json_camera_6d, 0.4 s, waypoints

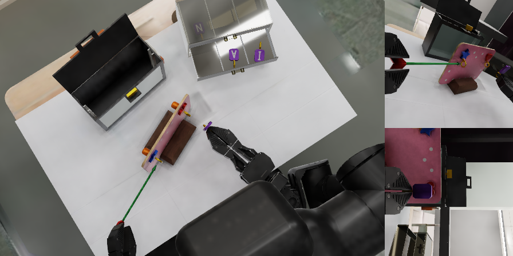R 48 11 1250, -76 -64 7, 64 -75 12, 3. L -168 247 1199, -7 -82 57, 56 44 70, 18. Camera 1338, 0 -16 -99
{"right": {"position": [0.048, 0.011, 1.250], "rotation": [0.022, -0.139, -0.990, 0.645, -0.755, 0.120], "gripper": 0.003}, "left": {"position": [-0.168, 0.247, 1.199], "rotation": [0.828, -0.364, -0.428, 0.557, 0.441, 0.703], "gripper": 0.018}}

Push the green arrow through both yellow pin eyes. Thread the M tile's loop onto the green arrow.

{"right": {"position": [0.049, 0.011, 1.250], "rotation": [0.021, -0.140, -0.990, 0.647, -0.753, 0.121], "gripper": 0.000}, "left": {"position": [-0.165, 0.237, 1.200], "rotation": [0.827, -0.361, -0.432, 0.560, 0.446, 0.698], "gripper": 0.000}}
